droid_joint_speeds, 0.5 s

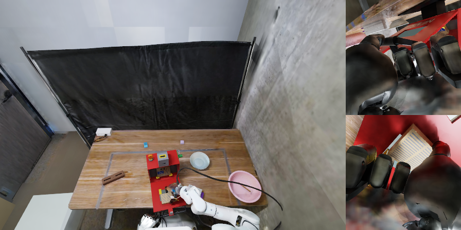R joints -37 -55 -56 -149 -48 -45 53, 330 -19 103, -25 27 -93, -96 -19 20, 65, tips -3 -121 247, -4 -201 248, 13 -140 144, 30 -147 140, 45 -146 122. L joints 110 21 6 -110 92 -21 55, 223 47 71, 53 -66 -53, 72 3 69, 13, tips -36 147 235, -37 168 234, -17 145 148, 0 151 137, 18 158 128. Camera -85 -9 1340, 71 -4 -71, -5 -100 1

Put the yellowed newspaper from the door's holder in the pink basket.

[0.05, -0.14, 0.18, -0.28, 0.00, -0.27, 0.24, 0.78, 0.000, 0.000, 0.000, 0.000, 0.000, 0.000, 0.000, 0.000, 0.000, 0.000, 0.000, 0.000, 0.000, 0.000, 0.000, 0.00, 0.00, 0.00, 0.00, 0.00, 0.00, 0.00, 1.00, 0.000, 0.000, 0.000, 0.000, 0.000, 0.000, 0.000, 0.000, 0.000, 0.000, 0.000, 0.000, 0.000, 0.000, 0.000]
